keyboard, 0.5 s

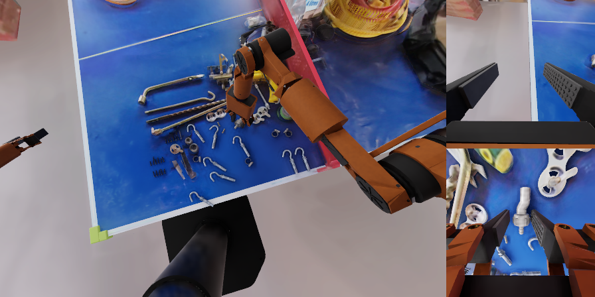R 24 631 249, -1 100 0, 83 1 -55, 36. L -630 504 167, -20 71 68, 95 -2 30, 72. Base. Camera 651, -5 97 23, 100 5 0

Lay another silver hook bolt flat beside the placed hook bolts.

R> a2 r34 s1 x8
